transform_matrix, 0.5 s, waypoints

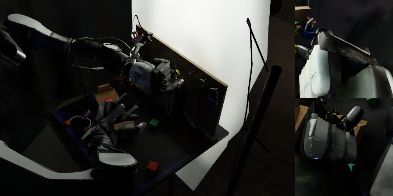R 427 -91 115, 66 -27 -70, -20 -96 18, 34, tips 37 101 65, 38 40 72, 24 73 2, 39 70 -12, 51 69 -27. L 569 -108 233, 85 -35 -40, -31 -94 15, 30, tips 11 -102 87, 10 -46 88, 14 -77 23, 30 -77 13, 48 -76 3. Camera 55 -595 775, 47 58 -67, 77 -63 0
right matrix: 0.726 -0.200 0.658 0.427 -0.023 -0.963 -0.267 -0.091 0.688 0.179 -0.704 0.115; gripper: 0.034; thumb: 0.037 0.101 0.065; index: 0.038 0.040 0.072; middle: 0.024 0.073 0.002; ring: 0.039 0.070 -0.012; little: 0.051 0.069 -0.027
left matrix: 0.429 -0.312 0.848 0.569 0.000 -0.938 -0.346 -0.108 0.903 0.149 -0.402 0.233; gripper: 0.030; thumb: 0.011 -0.102 0.087; index: 0.010 -0.046 0.088; middle: 0.014 -0.077 0.023; ring: 0.030 -0.077 0.013; little: 0.048 -0.076 0.003

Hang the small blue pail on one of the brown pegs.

right matrix: 0.695 -0.249 0.675 0.394 -0.173 -0.969 -0.179 -0.052 0.698 0.008 -0.716 0.098; gripper: 0.032; thumb: 0.037 0.100 0.065; index: 0.038 0.041 0.072
left matrix: 0.424 -0.327 0.845 0.596 -0.003 -0.933 -0.360 -0.124 0.906 0.150 -0.396 0.233; gripper: 0.000; thumb: 0.011 -0.103 0.087
